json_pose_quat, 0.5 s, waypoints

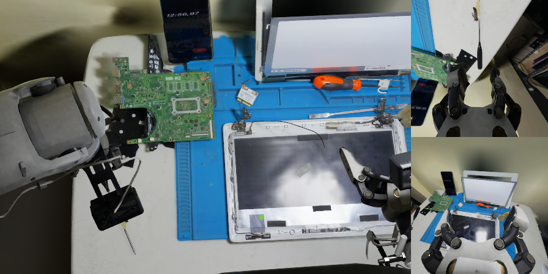R 354 -244 217, 96 13 -25, 13 -99 -2, 120. L 386 175 72, -1 0 -100, -33 94 0, 50. Camera 188 15 1057, 22 -2 -98, -9 -100 0
{"right": {"position": [0.354, -0.244, 0.217], "rotation": [0.048, -0.790, -0.047, -0.609], "gripper": 0.120}, "left": {"position": [0.386, 0.175, 0.072], "rotation": [0.005, 0.167, -0.986, 0.002], "gripper": 0.050}}

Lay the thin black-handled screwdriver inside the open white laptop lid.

{"left": {"position": [0.388, 0.177, 0.065], "rotation": [0.002, 0.168, -0.986, -0.001]}}
